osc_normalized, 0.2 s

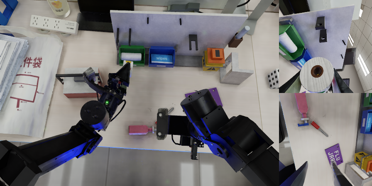R 288 -116 154, 32 14 -94, 95 -2 32, 42. L 434 60 156, 93 -37 -4, -1 -13 99, 48. Camera 162 13 759, 31 1 -95, 5 -100 1

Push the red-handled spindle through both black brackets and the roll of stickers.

[0.057, 0.180, -0.095, -0.205, 0.115, 0.421, 0.02, 0.138, 0.052, 0.009, -0.091, 0.012, 0.050, 0.19]
